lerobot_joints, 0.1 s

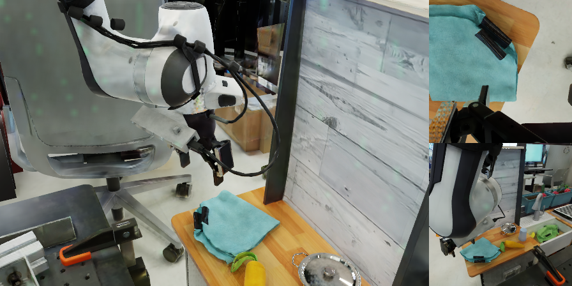R joints 30 52 2 -105 -10 163 17, 537 347 88, 9 4 -99, -40 92 0, 85. Camera 273 -305 590, 35 78 -52, 91 -41 0
{"j1.pos": 30.1, "j2.pos": 52.5, "j3.pos": 1.9, "j4.pos": -104.6, "j5.pos": -9.7, "j6.pos": 163.4, "j7.pos": 16.8, "grip.pos": 100}

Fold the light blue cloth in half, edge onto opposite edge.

{"j1.pos": 29.9, "j2.pos": 55.5, "j3.pos": 1.8, "j4.pos": -102.0, "j5.pos": -9.7, "j6.pos": 163.8, "j7.pos": 16.5, "grip.pos": 53}
